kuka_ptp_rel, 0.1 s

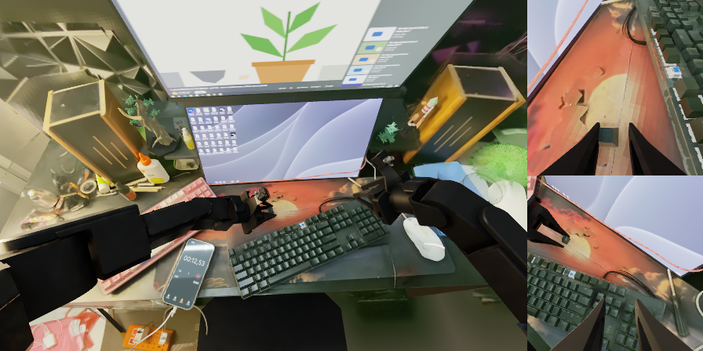R joints 4 36 16 -106 -33 19 49, 461 -205 163, 50 43 -75, 65 -76 0, 28. L joints 30 -23 -77 62 29 -20 3, 479 5 13, 25 -79 -56, -95 -31 1, 28. Torso joints 0. Base. Camera 218 24 655, 51 0 -86, -1 -100 -1

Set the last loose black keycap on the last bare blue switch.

R: GRIP(29.9)
L: PTP_REL {A1 0.53, A2 -0.17, A3 0.00, A4 1.80, A5 0.81, A6 0.57, A7 -5.41}
L: GRIP(29.3)
